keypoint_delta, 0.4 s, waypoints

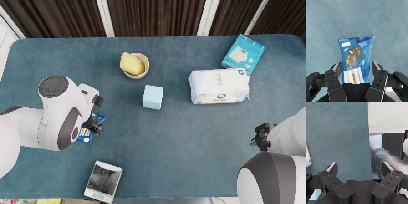R 245 567 88, 0 100 -2, -8 -2 -100, 85. L -239 798 250, 0 100 0, 89 0 -45, 59. Camera 872, -1 92 40, 100 1 0

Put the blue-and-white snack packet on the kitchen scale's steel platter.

L548491359506499499498500503
